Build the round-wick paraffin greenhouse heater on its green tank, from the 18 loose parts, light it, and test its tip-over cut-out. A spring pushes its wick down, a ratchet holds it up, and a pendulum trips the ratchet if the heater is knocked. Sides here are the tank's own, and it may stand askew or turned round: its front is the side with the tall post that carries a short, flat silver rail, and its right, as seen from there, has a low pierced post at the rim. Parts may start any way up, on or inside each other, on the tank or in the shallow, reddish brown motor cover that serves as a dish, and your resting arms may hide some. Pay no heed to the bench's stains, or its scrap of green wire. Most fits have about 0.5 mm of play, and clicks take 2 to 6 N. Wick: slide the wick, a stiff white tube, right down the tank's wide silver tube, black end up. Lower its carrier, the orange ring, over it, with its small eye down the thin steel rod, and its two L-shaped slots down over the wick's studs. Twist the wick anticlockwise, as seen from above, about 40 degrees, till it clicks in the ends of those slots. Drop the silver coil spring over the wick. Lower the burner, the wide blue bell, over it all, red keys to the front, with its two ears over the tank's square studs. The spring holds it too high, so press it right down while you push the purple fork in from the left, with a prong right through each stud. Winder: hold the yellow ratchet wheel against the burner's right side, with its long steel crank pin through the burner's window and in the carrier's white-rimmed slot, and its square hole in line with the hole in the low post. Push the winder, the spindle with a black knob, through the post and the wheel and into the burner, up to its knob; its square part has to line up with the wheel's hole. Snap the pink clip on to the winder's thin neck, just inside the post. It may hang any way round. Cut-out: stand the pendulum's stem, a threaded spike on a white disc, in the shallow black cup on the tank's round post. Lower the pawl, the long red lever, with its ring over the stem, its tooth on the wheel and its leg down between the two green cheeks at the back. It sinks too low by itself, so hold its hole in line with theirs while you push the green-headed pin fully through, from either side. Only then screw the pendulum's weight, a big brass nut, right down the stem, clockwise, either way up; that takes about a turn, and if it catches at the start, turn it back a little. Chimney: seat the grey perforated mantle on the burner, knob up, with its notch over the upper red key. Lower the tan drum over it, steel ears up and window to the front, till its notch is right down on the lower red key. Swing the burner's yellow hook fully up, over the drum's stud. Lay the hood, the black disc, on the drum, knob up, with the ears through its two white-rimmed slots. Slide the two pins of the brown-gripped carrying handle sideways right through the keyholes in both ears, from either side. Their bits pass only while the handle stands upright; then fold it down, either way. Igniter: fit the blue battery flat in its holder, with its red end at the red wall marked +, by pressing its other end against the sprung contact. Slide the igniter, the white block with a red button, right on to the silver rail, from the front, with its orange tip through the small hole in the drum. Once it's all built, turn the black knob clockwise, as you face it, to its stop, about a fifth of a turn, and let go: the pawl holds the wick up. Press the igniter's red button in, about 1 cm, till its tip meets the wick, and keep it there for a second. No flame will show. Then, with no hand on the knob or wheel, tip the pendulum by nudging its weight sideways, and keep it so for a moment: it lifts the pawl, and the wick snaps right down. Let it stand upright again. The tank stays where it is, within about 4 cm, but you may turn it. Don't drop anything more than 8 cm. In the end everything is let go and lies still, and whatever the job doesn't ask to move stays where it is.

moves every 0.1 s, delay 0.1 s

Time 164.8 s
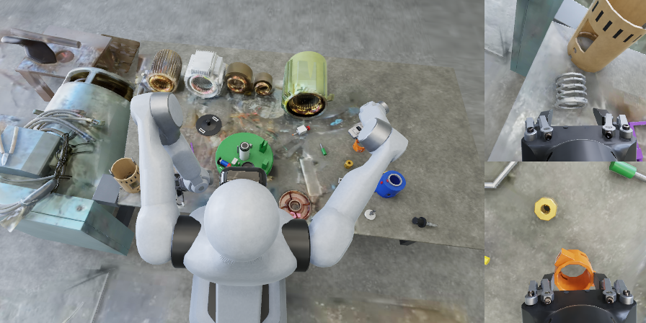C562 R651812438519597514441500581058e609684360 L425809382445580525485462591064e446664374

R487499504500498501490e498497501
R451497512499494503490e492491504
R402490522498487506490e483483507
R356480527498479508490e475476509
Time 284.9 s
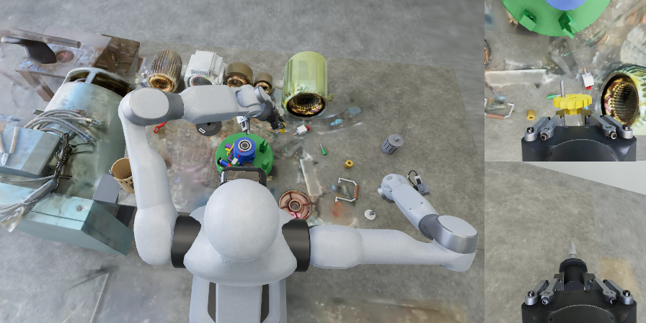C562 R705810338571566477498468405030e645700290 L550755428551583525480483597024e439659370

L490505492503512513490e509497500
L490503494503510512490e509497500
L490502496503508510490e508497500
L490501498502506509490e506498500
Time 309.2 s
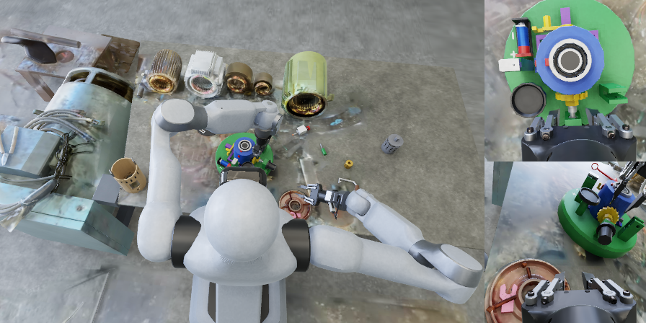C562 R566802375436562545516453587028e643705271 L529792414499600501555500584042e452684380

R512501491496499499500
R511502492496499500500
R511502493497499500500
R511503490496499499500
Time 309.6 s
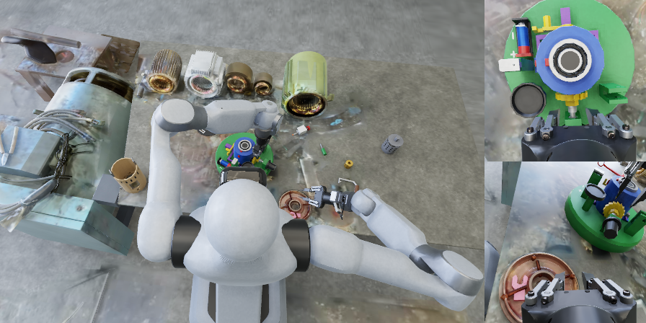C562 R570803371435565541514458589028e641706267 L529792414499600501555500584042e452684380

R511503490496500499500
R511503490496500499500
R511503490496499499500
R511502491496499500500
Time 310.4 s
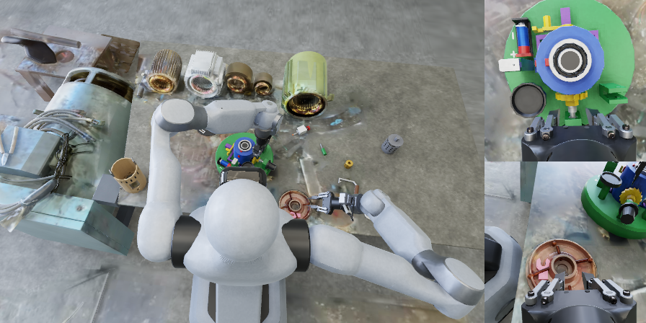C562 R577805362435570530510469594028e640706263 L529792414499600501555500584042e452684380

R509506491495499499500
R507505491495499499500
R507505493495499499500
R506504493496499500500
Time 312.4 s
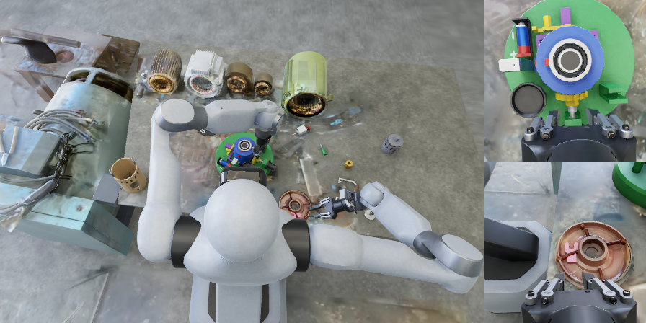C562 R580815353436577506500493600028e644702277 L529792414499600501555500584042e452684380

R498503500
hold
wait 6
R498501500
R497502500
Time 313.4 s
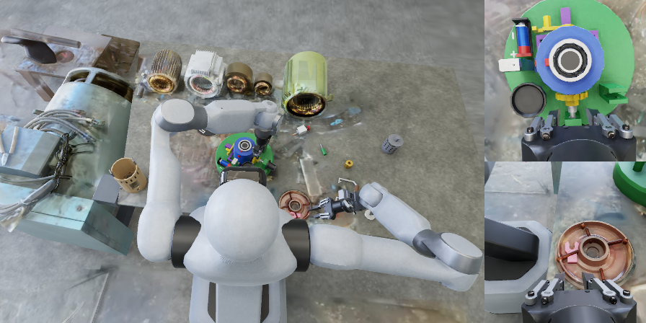C562 R580816353436577506501493600028e644702278 L529792414499600501555500584042e452684380

R495502500
R495502500
R495502499
R495502499
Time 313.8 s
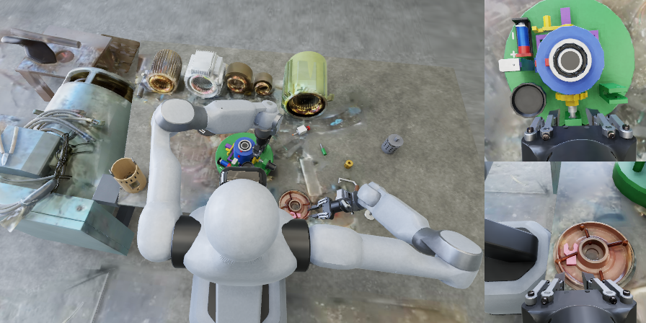C562 R578816353436577506501493600028e644701280 L529792414499600501555500584042e452684380

R495502499
R495502499
R495502499501500500500
R495502499
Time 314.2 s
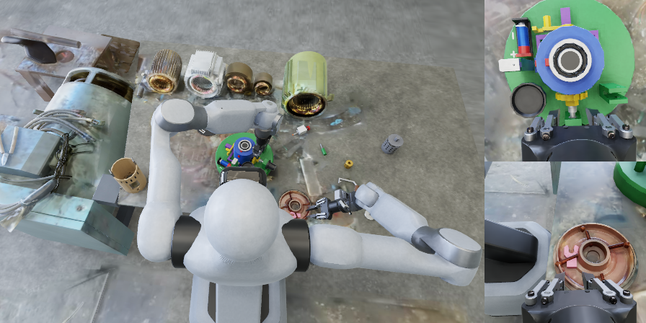C562 R576817354436577507501492600028e645701281 L529792414499600501555500584042e452684380

R495502498
R496502499
R496502499
R497503499
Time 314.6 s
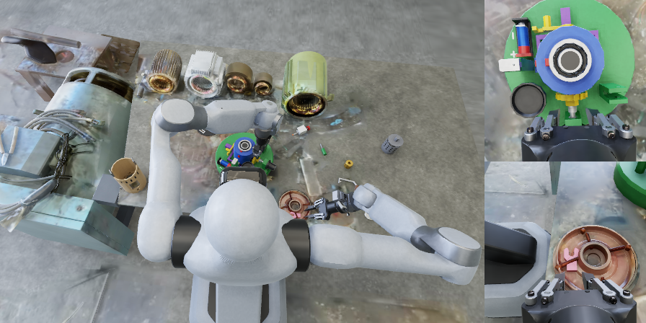C562 R575818353436577507501492600028e645701282 L529792414499600501555500584042e452684380

R497504499
R497504500
R497504499
R497504499
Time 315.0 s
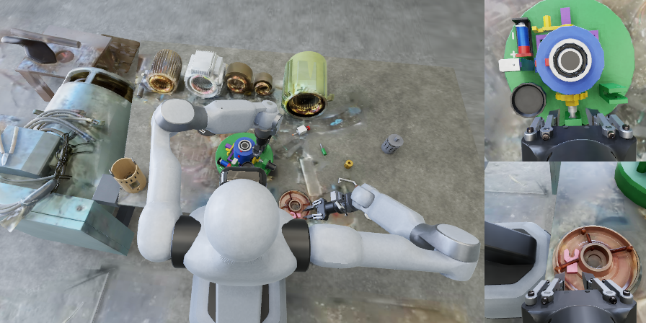C562 R573819354436577507501492600028e645701284 L529792414499600501555500584042e452684380

R497504499
R497504500
R498505499
R500500500
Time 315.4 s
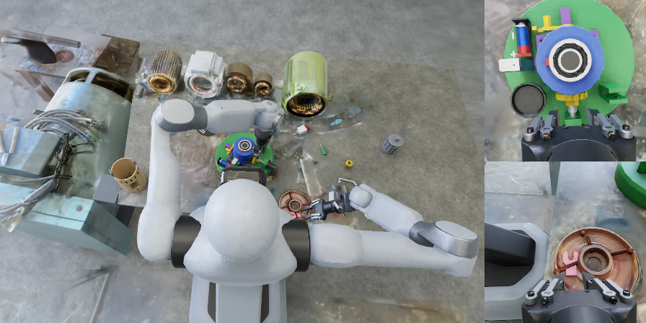C562 R572820354436576507501491600027e645700286 L529792414499600501555500584042e452684380

R500500500500500500500
hold
hold
R500500499500500500473
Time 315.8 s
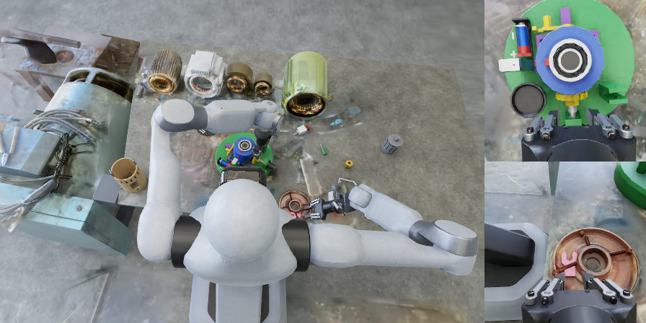C562 R572820354436576508501491600027e645700287 L529792414499600501555500584042e452684380

R500500499500500500473
R500500499500500500484
hold
hold
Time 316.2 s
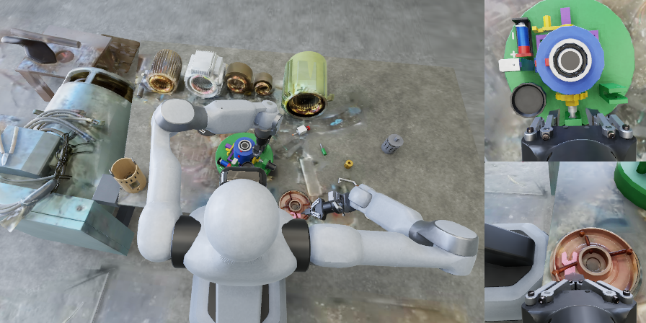C562 R572820354436576508501491600000e645700286 L529792414499600501555500584042e452684380

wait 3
R500490500
R500478500
R499463504501500500537
R499453505502500500537
R498469506502500501528
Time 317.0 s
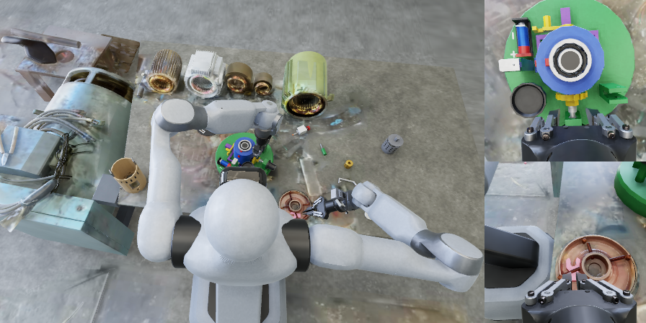C562 R572810353436577506501493600018e644702277 L529792414499600501555500584042e452684380

R498489505502500501510
R500499502
hold
hold
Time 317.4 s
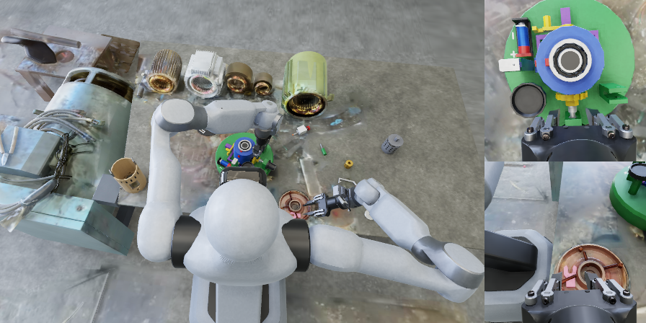C562 R572805354436576508501491600037e643703272 L529792414499600501555500584042e452684380

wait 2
R498500501501498499500e501500505
R493504500502491496500e503498515
R486508498504483492500e505495530
R482510497507476490500e505491542
R481511495509470488500e503487551
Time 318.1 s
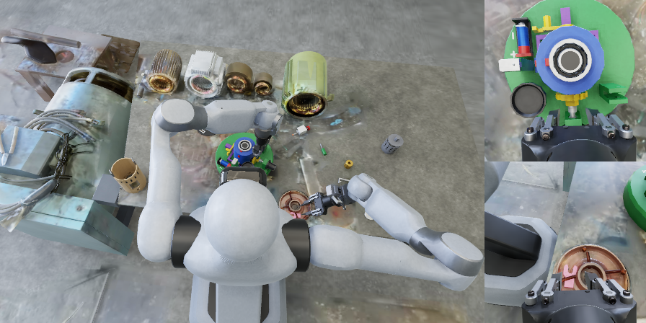C562 R567809354444583499478486596037e644701284 L529792414499600501555500584042e452684380

R483511495510465486500e500482559
R486509497512462485500e494474565
R495506499513461484500e488467563
R499503498512460485500e482465559
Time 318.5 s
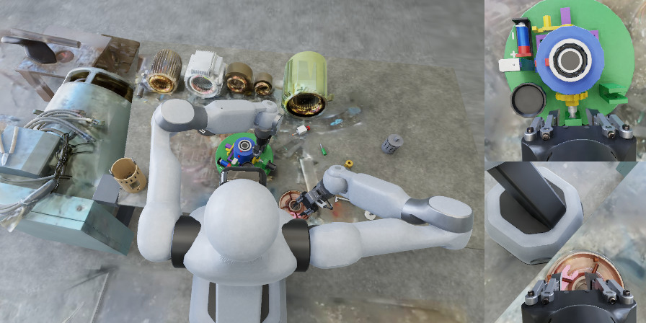C562 R562813352465593491433482572037e643693305 L529792414499600501555500584042e452684380

R504500500512461486500e477462554
R507497501510464487500e474461546
R509495501508468488500e473464538
R508494502507474491500e475469529
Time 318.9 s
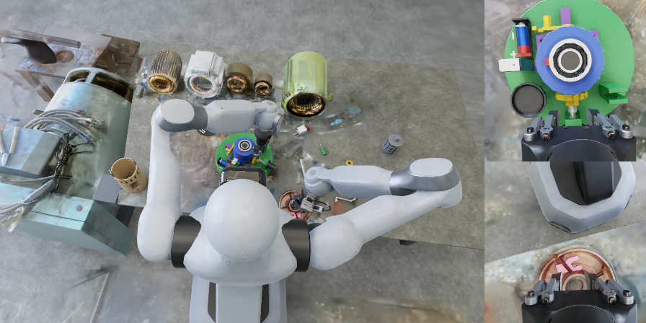C562 R564813352490599495403491523037e634679327 L529792414499600501555500584042e452684380

R507494500504481493500e480476519
R505496499502489495500e487486511
R502499499501496498500e495494504
hold
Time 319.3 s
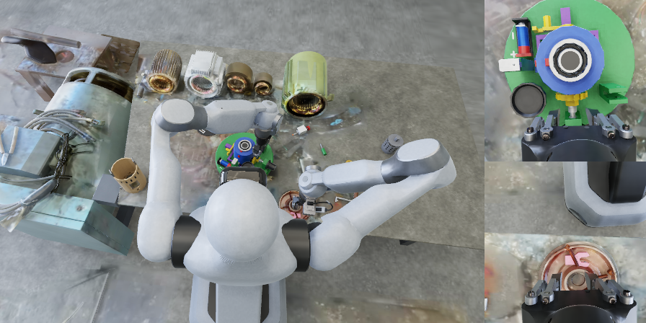C562 R567812352499600499400499499037e627670335 L529792414499600501555500584042e452684380

hold
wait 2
R499501499
R499503499
R499505497499500501500
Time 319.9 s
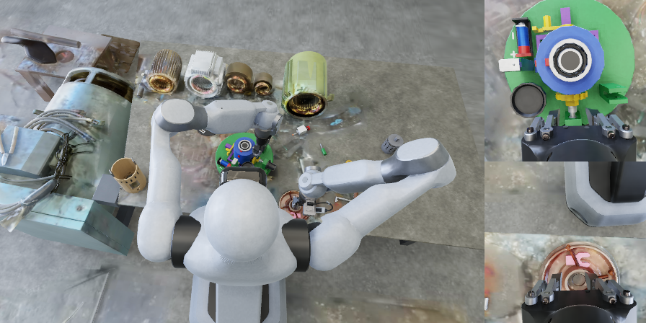C562 R567812352499600500400499499037e627670335 L529792414499600501555500584042e452684380

R499505498
R501505498
R500505498
R500505497499500500500
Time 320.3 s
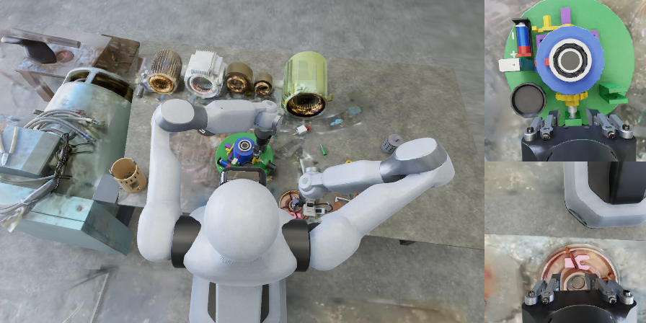C562 R566814351499600499400499499037e627671336 L529792414499600501555500584042e452684380

R500505498
R500505499
R500505498
R499505498499500500500
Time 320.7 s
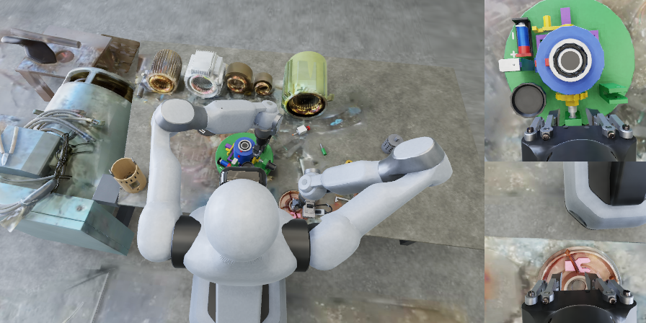C562 R566816350499600499400499499037e626672337 L529792414499600501555500584042e452684380

R499505498
R499504499
R500505499
R500505500
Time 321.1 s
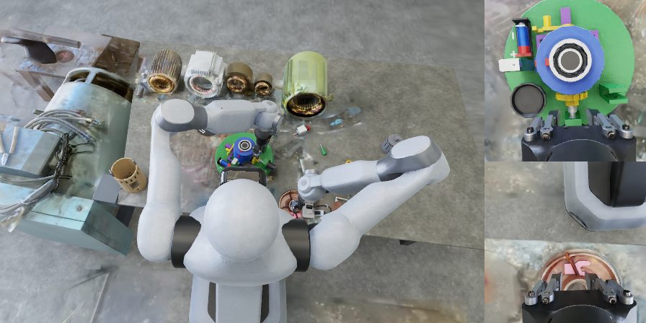C562 R566817349499600498400499499037e626673339 L529792414499600501555500584042e452684380

R500505500
R500505500
R500505500
R500505500
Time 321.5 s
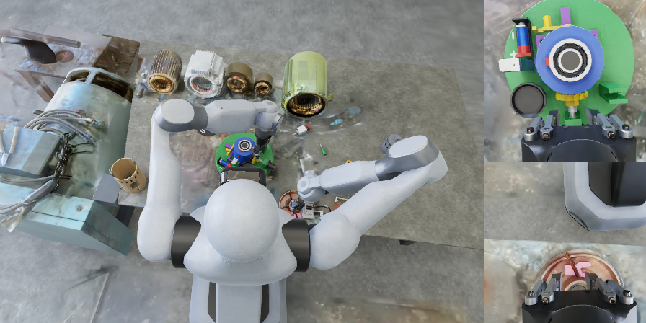C562 R566819349499600498400499499037e625675340 L529792414499600501555500584042e452684380

R500505500
R500504500
R500504500
R500505500
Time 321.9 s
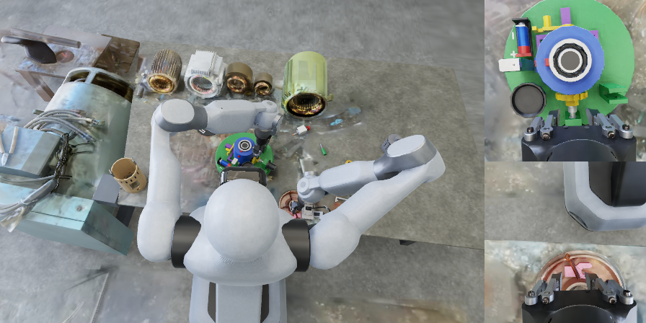C562 R566821349499600498400499499037e625676341 L529792414499600501554500584042e452684380

R500506500
R499505500
R499505500
R500505500
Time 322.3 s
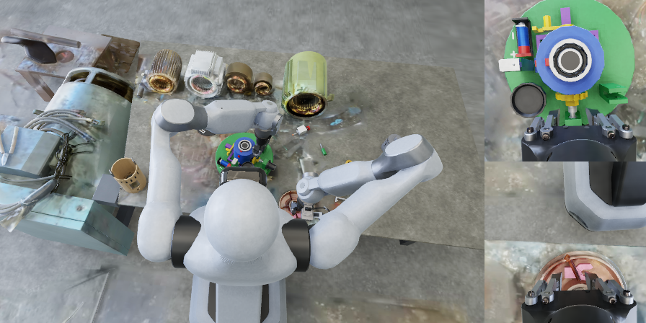C562 R566823349499600498400499499037e625677343 L529792414499600501554500584042e452684380

R500504500
R500502501499500500463
R500501501499500500463
R500501500500500500472
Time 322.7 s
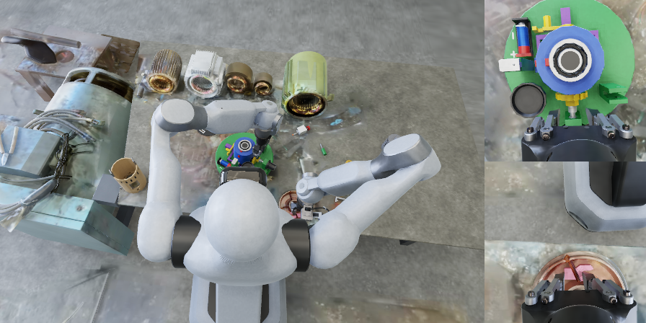C562 R566824349499600497400499498028e624678343 L529792414499600501554500584042e452684380

R500501499500500500472
R500501499500500500472
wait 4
R500500500
hold
hold
hold
R500496500
R500492500
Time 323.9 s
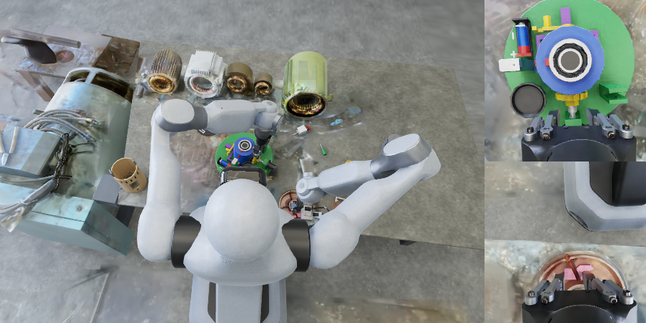C562 R566823350499600497400498498028e625676342 L529792414499600501554500584042e452684380

R500478500
R500466500
R499454501
R500448501
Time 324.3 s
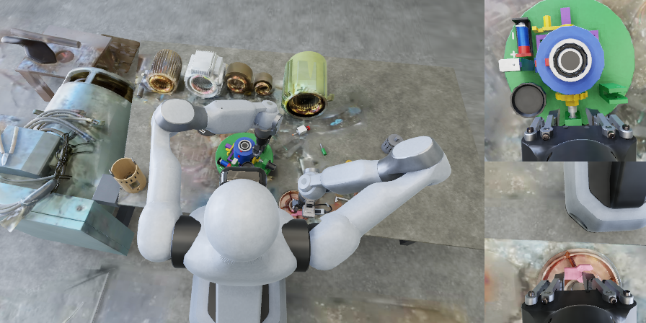C562 R566811349499600496400499499028e627669333 L529792414499600501554500584042e452684380

R499445502
R499445503
R499468504
R500491504
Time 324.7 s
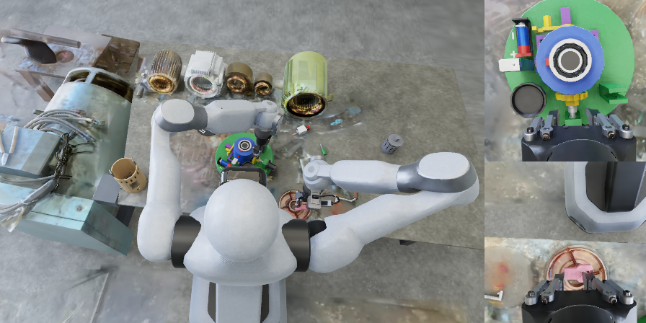C562 R566793349499600497400499499028e630660319 L529792414499600501554500584042e452684380

hold
hold
R501501504500502500490e500501501
R506506515500506500490e499504508
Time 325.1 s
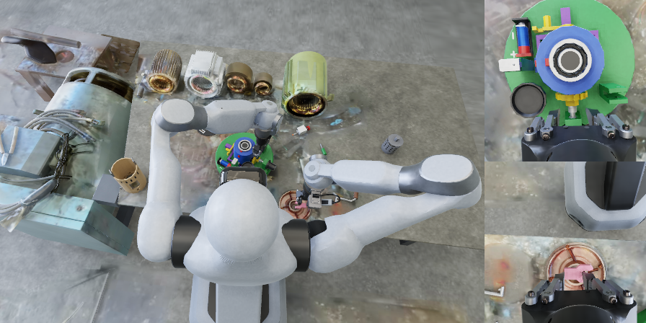C562 R566792350498600497400498499028e630660319 L529792414499600501554500584042e452684380

R513514531499512500490e497508518
R518521545499518500490e495513527
R522527555500521499490e494518532
R525533560500523499490e493524535
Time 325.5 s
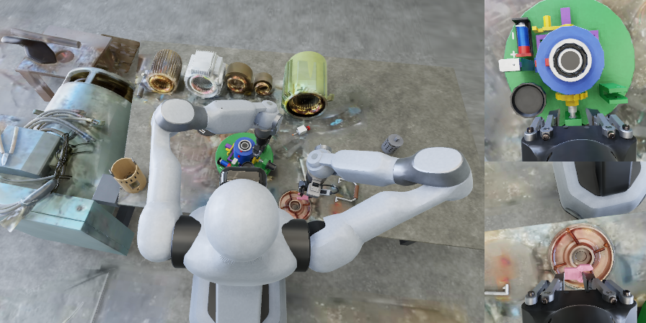C562 R572800367498600496403499523028e628665327 L529792414499600501554500584042e452684380

R527536560500524500490e493528534
R528538558500524500490e493530531
R526537552501523500490e493531528
R523533543502519500490e494529522
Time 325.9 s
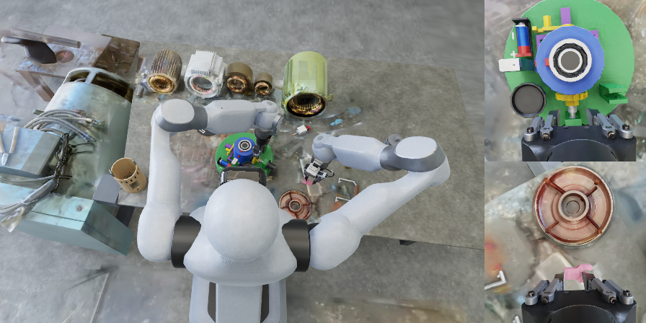C562 R582813388496600497414498551028e626674338 L529792414499600501554500584042e452684380

R519526531501514499490e496523516
R512517518500509499490e497515510
R505507508500504500490e499506504
R501502502
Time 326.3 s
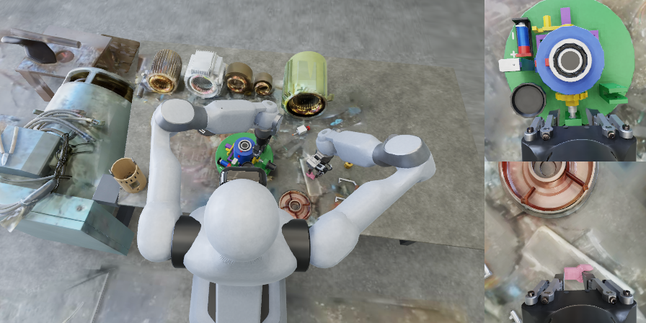C562 R588822399496600499424498565028e625682344 L529792414499600501554500584042e452684380

hold
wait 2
R499502500
R499504500
R500503500
